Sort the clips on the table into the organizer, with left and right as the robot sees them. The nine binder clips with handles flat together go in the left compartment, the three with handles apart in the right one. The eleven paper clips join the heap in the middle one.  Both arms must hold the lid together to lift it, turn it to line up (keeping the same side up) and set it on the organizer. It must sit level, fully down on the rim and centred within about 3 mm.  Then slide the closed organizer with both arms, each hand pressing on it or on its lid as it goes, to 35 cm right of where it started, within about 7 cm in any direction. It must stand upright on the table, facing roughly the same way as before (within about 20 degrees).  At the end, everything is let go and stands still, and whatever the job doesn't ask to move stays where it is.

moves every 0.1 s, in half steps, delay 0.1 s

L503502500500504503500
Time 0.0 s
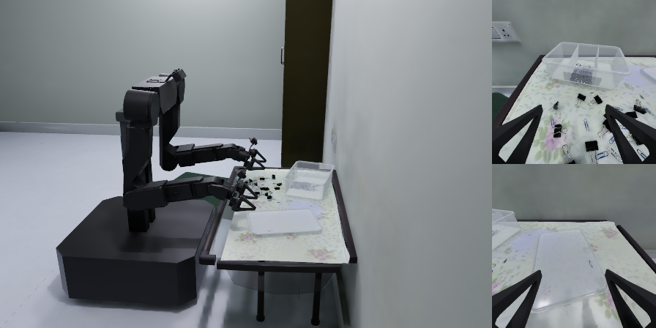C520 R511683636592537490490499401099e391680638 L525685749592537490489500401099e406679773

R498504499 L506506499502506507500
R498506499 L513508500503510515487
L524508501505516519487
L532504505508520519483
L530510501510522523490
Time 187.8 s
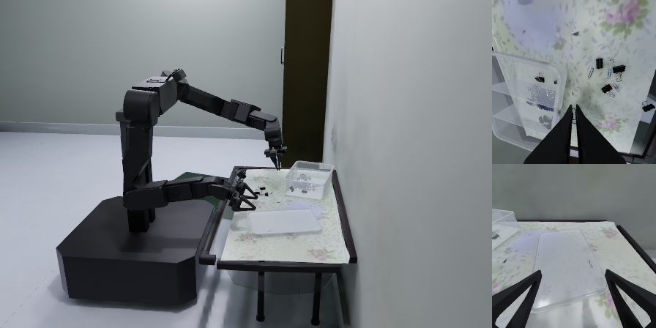C520 R511683636592537490490499401099e391680638 L541682725517598486403520517006e490618792

L550476537503504492500
L553474529505504491500
L566476526503514487500
L569472529504510488500
L566480506501510488500
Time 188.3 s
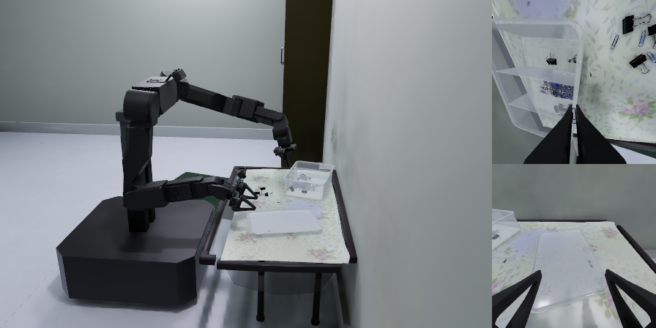C520 R511683636592537490490499401099e391680638 L554682737524597489407526527006e493613790

L568496495501514488500
L553520491502506494500
L545530492
L533540490
L526544493
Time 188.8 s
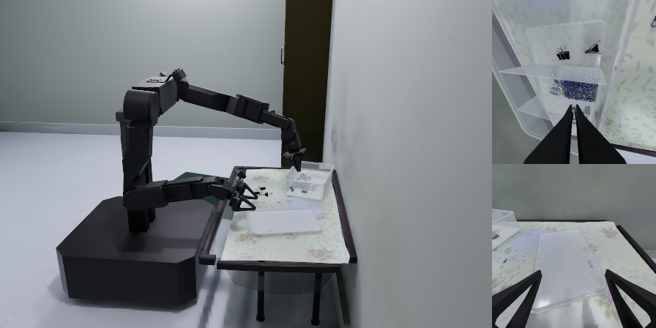C520 R511683636592537490490499401099e391680638 L566690736528595489411530534006e497610778

L522536495
L514534496
L507522498
L504508498
L505500497498502499514
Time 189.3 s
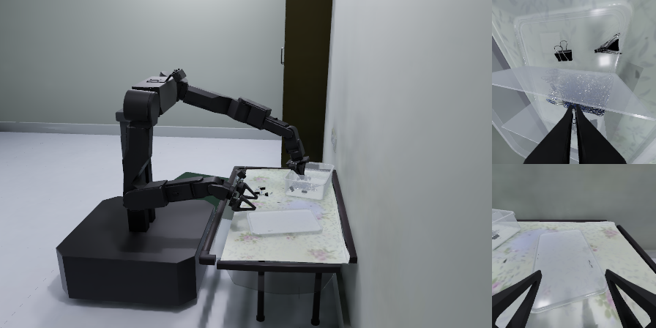C520 R511683636592537490490499401099e391680638 L569698736528595490410530533006e499612768

L505498494498502499507
L499488492
L496478489
L489450491
L487422497494502498500
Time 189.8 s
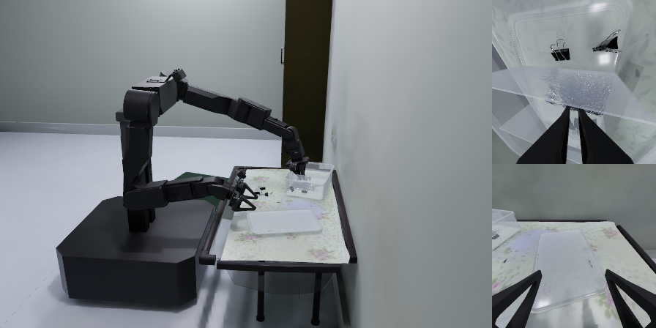C520 R511683636592537490490499401099e391680638 L568698735528596492411529534013e499612769

L480404509491500498500
L476394501491498498500e476490588
L464410481487496500512e472512575
L446442462478492505512
L432484479485494509507
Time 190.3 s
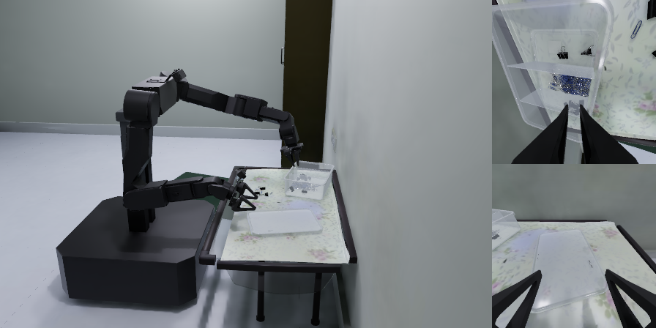C520 R511683636592537490490499401099e391680638 L559681736525596490408527528020e494612786

L433492488484492510500
L440480483484488508500
L439478477485488509500
L455484482489496504500
L457494487488496503500
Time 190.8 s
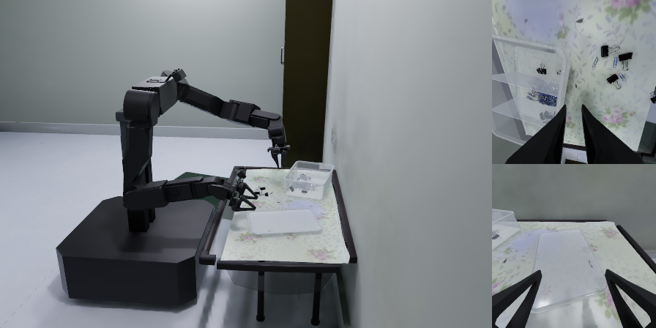C520 R511683636592537490490499401099e391680638 L541682730514597481403517516024e487621795

L448496485485490506500
L434504481483490512500
L438518479481490511500
L446524481481490508500
L447528486483490509500
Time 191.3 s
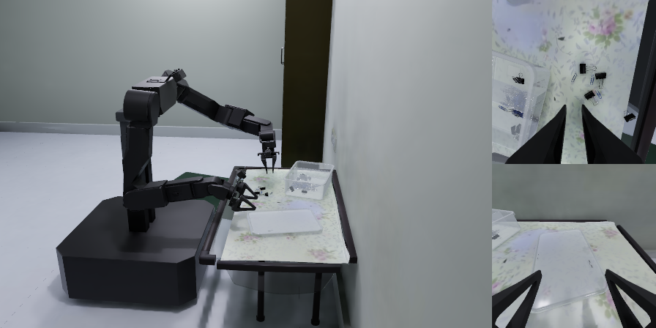C520 R511683636592537490490499401099e391680638 L528688725508595471401509504024e481629799

L468512492489494504500
L477506494490494503500
L483506492487492500500
L475516496488494503500e471528510
L479514501492496504500
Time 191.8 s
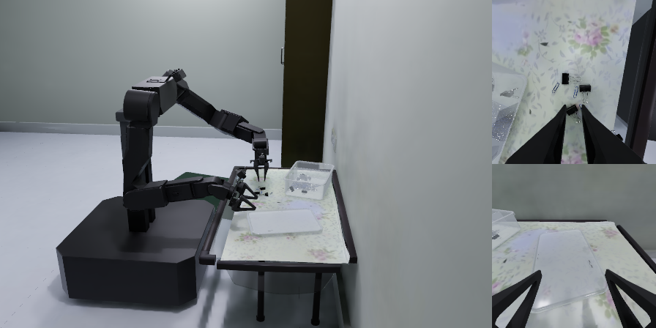C520 R511683636592537490490499401099e391680638 L518696721504593462400503497024e475636801

L490502497492496501500
L499494494494496498500
L498494496494498498500
L498496496494498498500
L500496497
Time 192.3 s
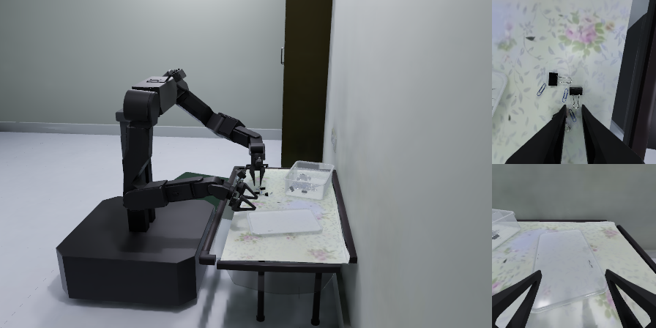C520 R511683636592537490490499401099e391680638 L514701721502591459400499494024e471640802

L501496496494498498500
L499496494494500498500
L504492498
L506488499
L508484499
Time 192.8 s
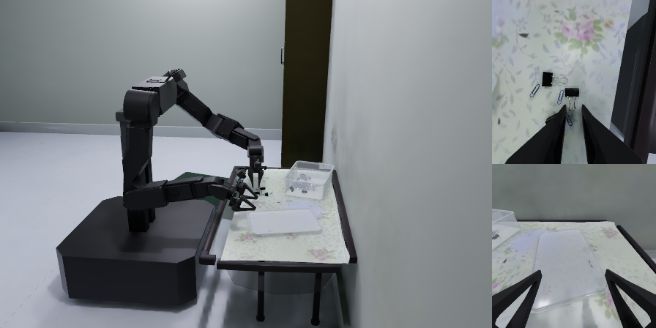C520 R511683636592537490490499401099e391680638 L512703721502591458400499493024e469642802

L508484499
L508486499
L508484499
L507486501
L504490498
L506494499
L504494501
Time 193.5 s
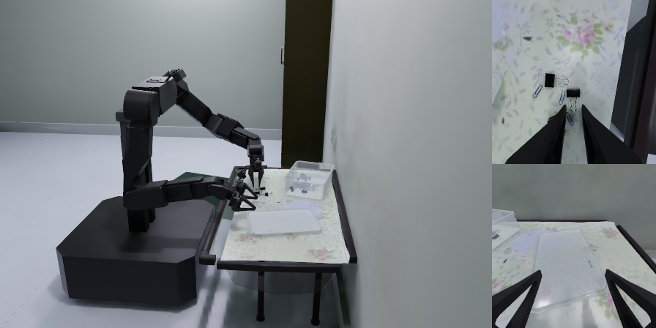C520 R511683636592537490490499401099e391680638 L513702720503590457400500493024e469642802

L504496501
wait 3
L501508498
L501516498500498500500
L500522497
L498524496
L495526496
L492524491500498503500
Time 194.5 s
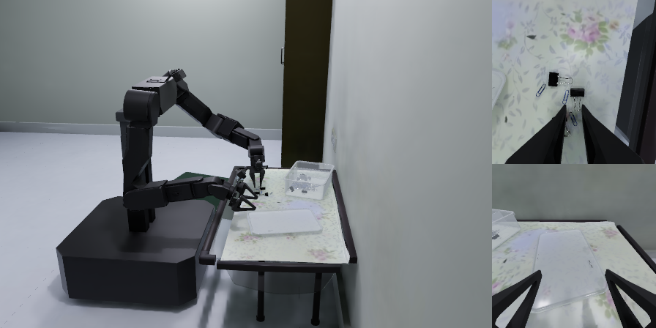C520 R511683636592537490490499401099e391680638 L515703721505590456400501492024e469642802

L489518489
L485516490
L489514491
L489512491
L489518491
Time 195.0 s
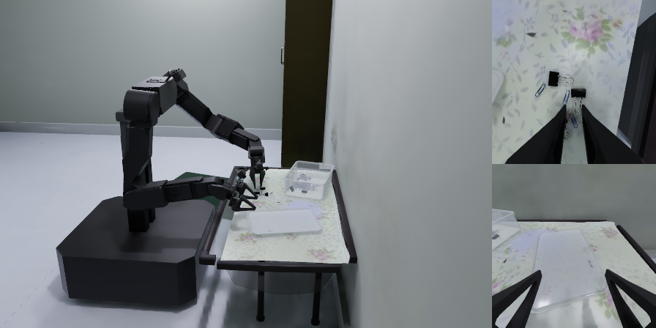C520 R511683636592537490490499401099e391680638 L515704721505590456400501491024e469642802

L491522493
L494518498
L496510499502500501495
L494508498502500501495
L492506497500502503493
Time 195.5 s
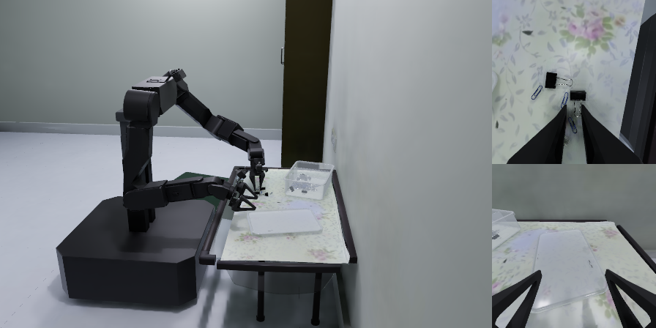C520 R511683636592537490490499401099e391680638 L515706720505590456400501490021e469643801

L492506497500502503493
L495506496502500501493
L496506499502500501495
L494504498499502502495
L494504501499502502495
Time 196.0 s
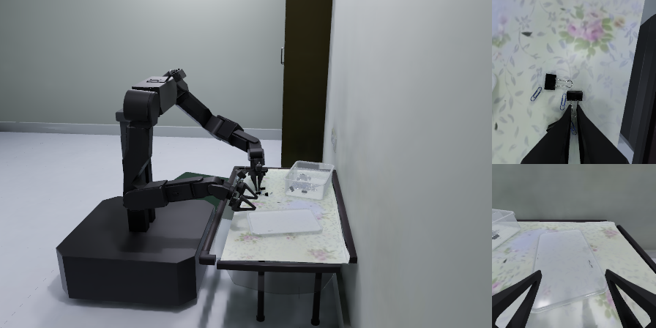C520 R511683636592537490490499401099e391680638 L514706719505590456400501491006e469644801

L498506503
L499506504
L499504504
L498504503
L498504503
L498504503
L498504503
L498504503
L498504503
L498504503
L498504503
L498504503
L498496503
L498486503
L499482504503500500525
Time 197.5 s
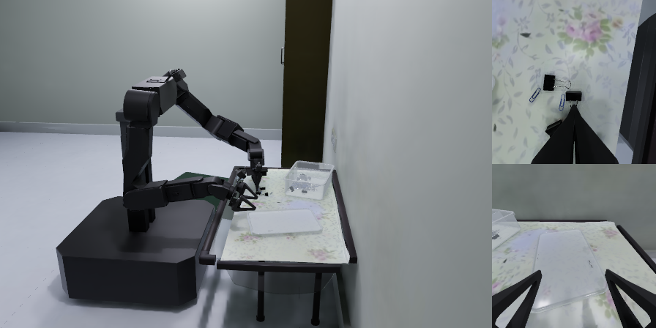C520 R511683636592537490490499401099e391680638 L514706719504590456400500491000e469644801

L503478502500500497525
L505468497497502498516
L506460499
L512466501
L516472505498500493500
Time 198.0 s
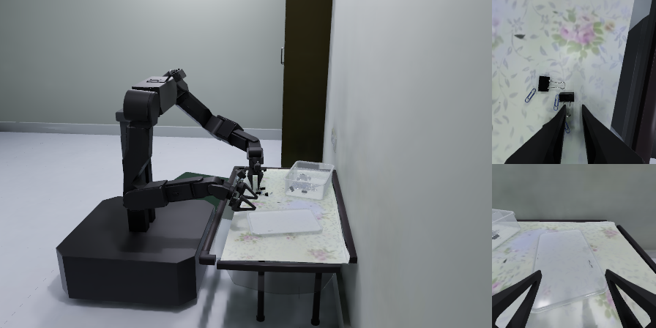C520 R511683636592537490490499401099e391680638 L511705718501590457400497492024e469644801

L518478509498498493500
L517478508499498494500
L515480510
L515480507
L516482505
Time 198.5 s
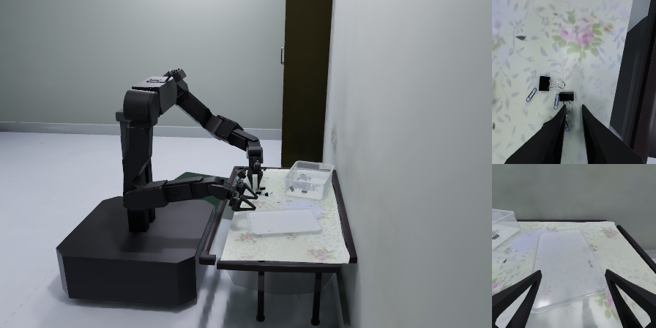C520 R511683636592537490490499401099e391680638 L511704719502591458400498492024e469643801

L513484503
L510488500
L503496500
hold
hold
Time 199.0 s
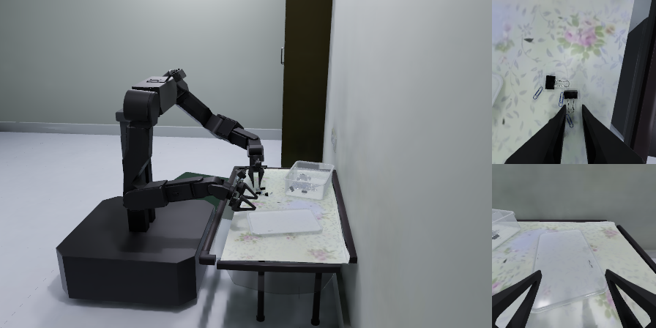C520 R511683636592537490490499401099e391680638 L513702719504590457400500491024e469642802

L504506501
L504512501
L506516499
L506520499500498500500
L504522498
L501524498
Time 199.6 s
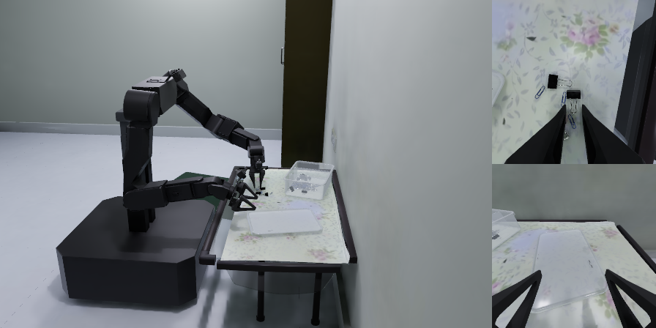C520 R511683636592537490490499401099e391680638 L514703720505590456400500491024e469642802

L497522498
L493516492
L491512488
L491512488
L491512488
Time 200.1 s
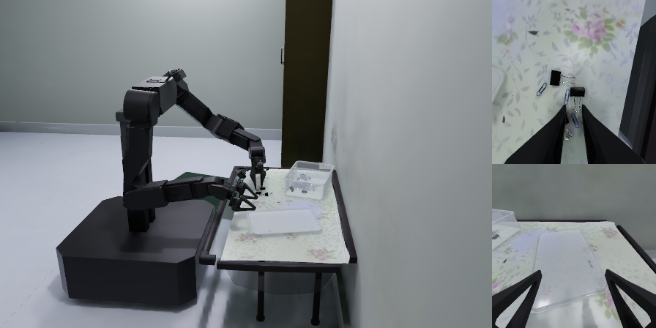C520 R511683636592537490490499401099e391680638 L516705721505590456401501490024e469642802

L492508491
L494506495
L497504498
L496504499
L496504499
L496504499
L496504499
L496504499
L497502500
L497502500
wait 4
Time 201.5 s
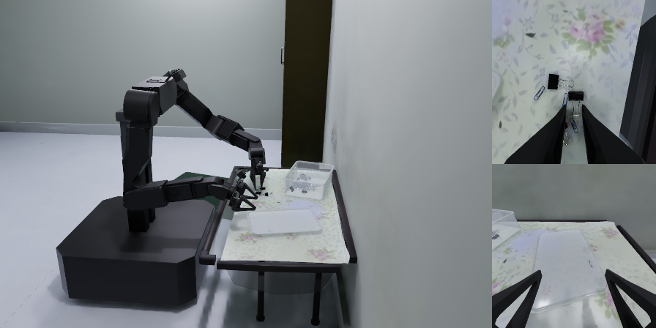C520 R511683636592537490490499401099e391680638 L515706720505590456400500490024e470643801

hold
L496504499
L492506497
L492510497
L497512495
L501506496
L500504500502498501495
L502502501502498501495
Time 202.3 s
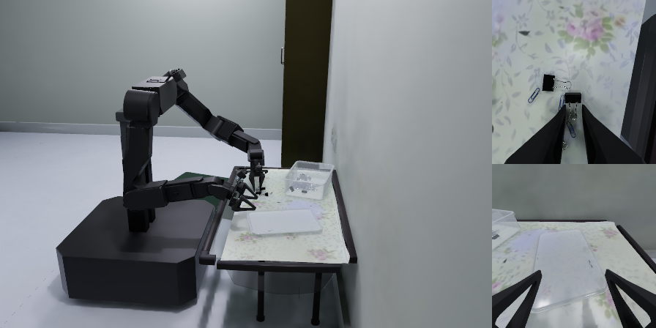C520 R511683636592537490490499401099e391680638 L514707719505590456400500490024e469644800

L500502500500498500493
L500502500500498500493
L500502500499500502493
L500502500500500500494
L500504503500500500495
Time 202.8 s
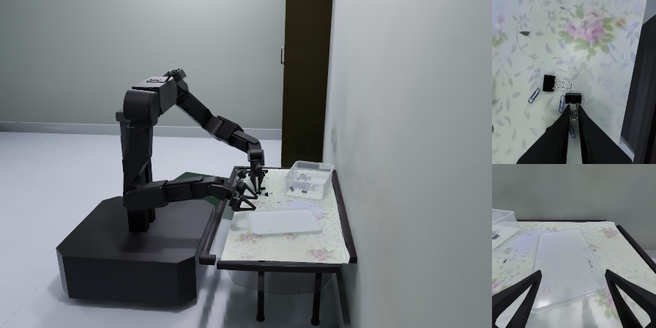C520 R511683636592537490490499401099e391680638 L514707719505590456401500490011e469644800

L499502502500500500495
L499502502502500501495
L497502500500500500495
L499502502500500500506
hold
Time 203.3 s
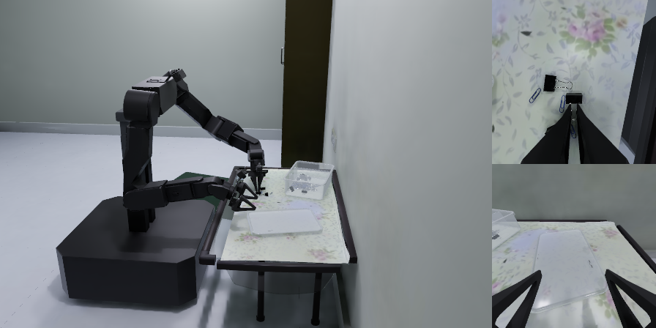C520 R511683636592537490490499401099e391680638 L514707719505590456401500489008e469644800

hold
hold
hold
L499492502
L499480502
L502462501
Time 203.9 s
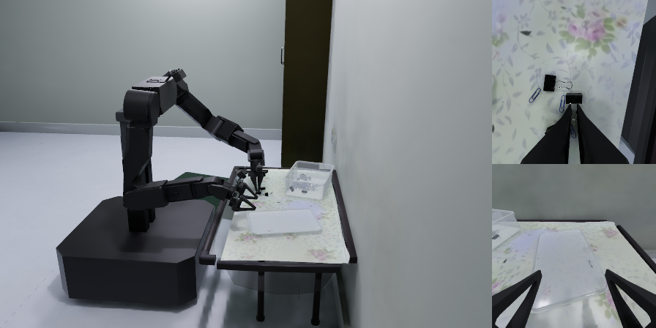C520 R511683636592537490490499401099e391680638 L514707719504590457401500490008e469644800

L504446501
L508454499
L517468508498500493500
L521476512499498494500
L521478512499496494500
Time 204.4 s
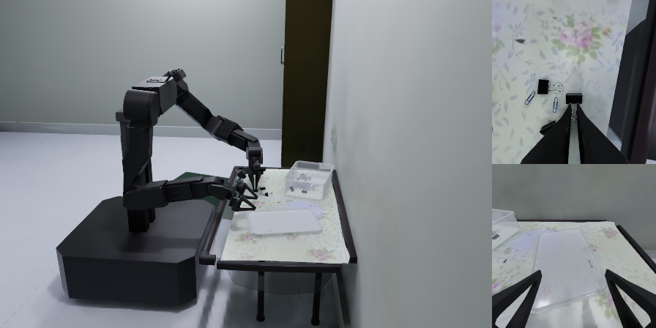C520 R511683636592537490490499401099e391680638 L511704717502590457400497491009e469644801

L523478510499496494500
L520478511
L517480508
L513484503
L508492499
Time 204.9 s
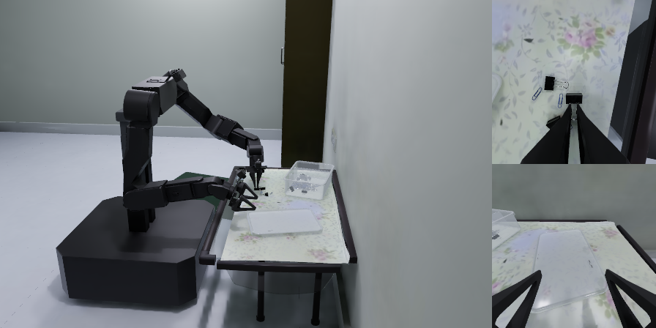C520 R511683636592537490490499401099e391680638 L513702719504590457400499490009e469643802

hold
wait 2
L506490505501502498500
L511482509
L535464527508504493500
L553454542513506490500
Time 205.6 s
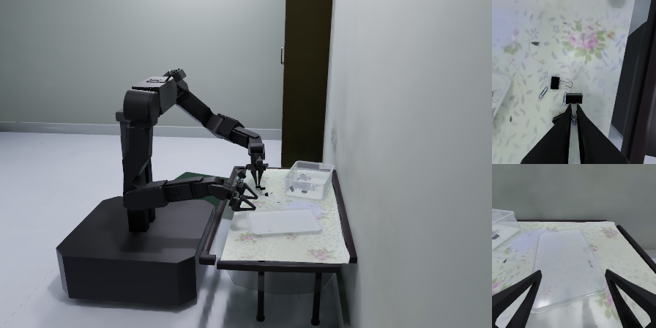C520 R511683636592537490490499401099e391680638 L515699720504590458400501492009e471641802

L565454546511506489500
L560468547512506491500
L552478551513504493500
L534490534511500496500
L533490536511502496500
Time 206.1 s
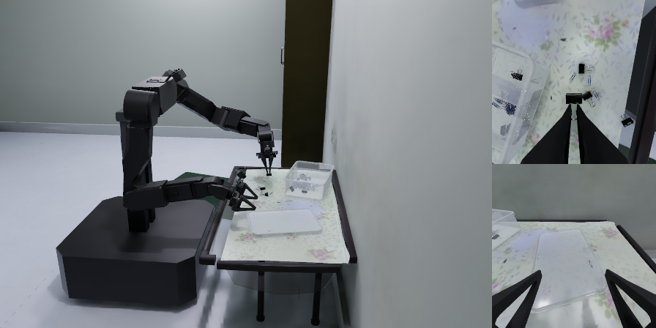C520 R511683636592537490490499401099e391680638 L529687729510593464401510498009e476631804

L537488540512508494500
L556478549514506488500
L540484537511500493500
L533490536508502496500
L536490541512508494500
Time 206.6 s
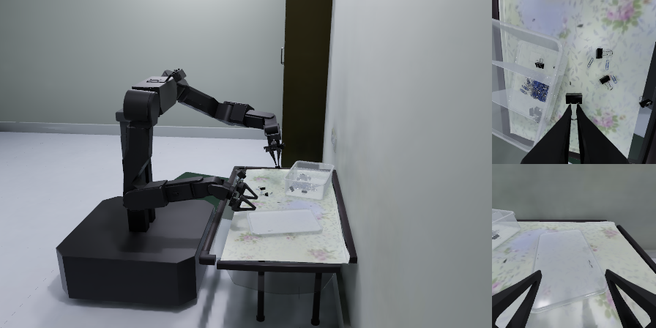C520 R511683636592537490490499401099e391680638 L538681736515594470402517505009e480624804

L556478552516504490500
L538482530508502493500
L534496532507504495500
L542504541511508493500
L558492546511504493500
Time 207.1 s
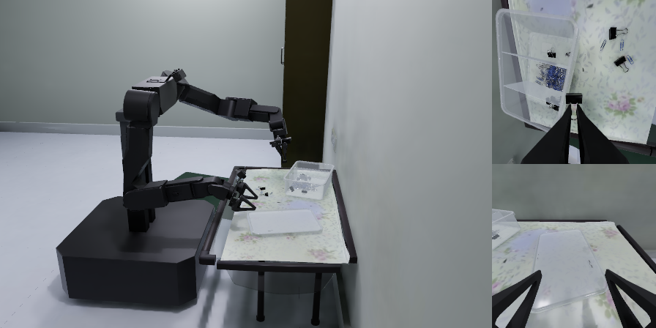C520 R511683636592537490490499401099e391680638 L548676746521595476404525513009e483618803

L562492541510506490500
L560504530510508490500
L546514519509510495500
L548522513509510495500
L557530512510510490500
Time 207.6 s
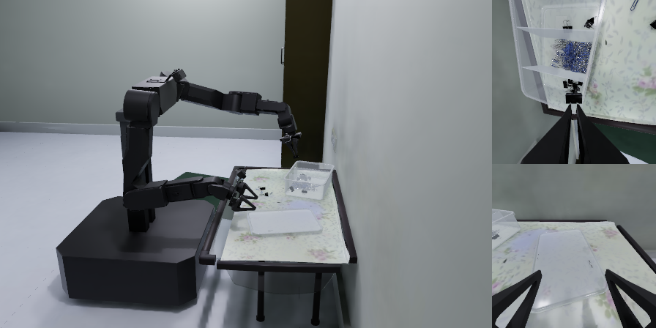C520 R511683636592537490490499401099e391680638 L564675757530594481408533521009e488610799

L544552499511508493500
L532570492511508493500
L521578486509508495500
L511580489510506497500
L502580491508504503500
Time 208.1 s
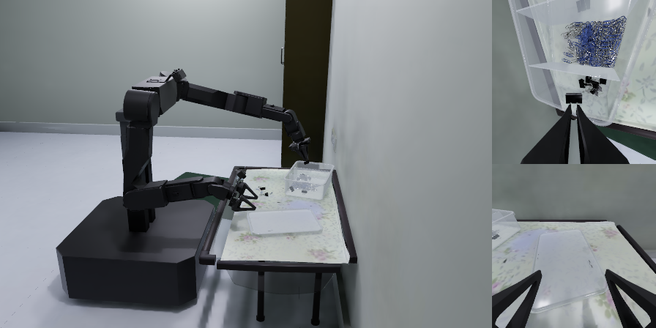C520 R511683636592537490490499401099e391680638 L577683757540590483415543529009e494608788

L495576493507502508500
L496554499506500505500
L493538499505500504500
L486534502505500504514
L484534498505502507508
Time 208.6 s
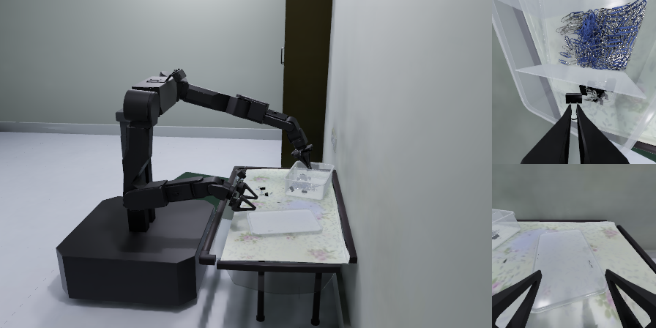C520 R511683636592537490490499401099e391680638 L580690756540590484415543530011e497610780

L481524492502504507500
L481514495505502504500
L473484499501502506500
L463460501494500511500
L456442514493498512500
